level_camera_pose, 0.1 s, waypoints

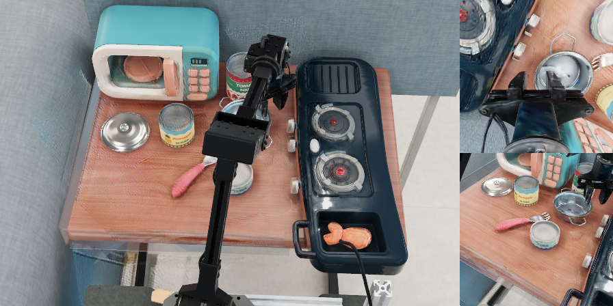R 74 1039 800, -1 100 -1, -87 -1 -49, 28. Camera 1102, 0 83 56, 100 0 0
R519760450499600499413499451028

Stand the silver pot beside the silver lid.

R518761452500600500412500453027
